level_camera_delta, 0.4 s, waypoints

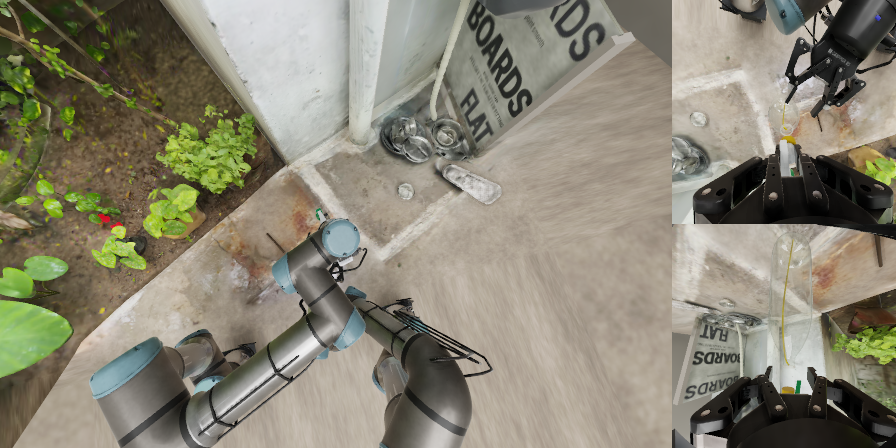R -36 843 58, 7 26 96, -100 1 7, 61. L -28 768 128, -14 97 21, -90 -4 -43, 24. Camera 1196, 0 98 19, 100 0 0

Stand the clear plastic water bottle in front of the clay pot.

R501500500500500500499 L498466500501501500476
